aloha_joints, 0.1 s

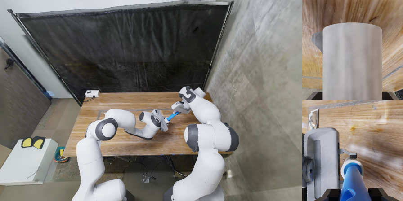R joints -3 19 -8 -110 38 105 1, 561 -242 246, -17 60 -78, 20 -75 -63, 29. L joints 16 52 -59 -115 -45 182 -31, 540 -163 147, 19 -74 -64, 97 26 -1, 50. Camera -52 6 1165, 64 -3 -77, -4 -100 2
[0.271, 0.910, -1.023, -2.015, -0.791, 3.179, -0.543, 0.64, -0.054, 0.330, -0.133, -1.919, 0.663, 1.831, 0.022, 0.38]

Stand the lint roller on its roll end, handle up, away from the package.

[0.271, 0.910, -1.023, -2.015, -0.791, 3.179, -0.543, 1.00, -0.053, 0.330, -0.134, -1.920, 0.664, 1.831, 0.022, 0.27]
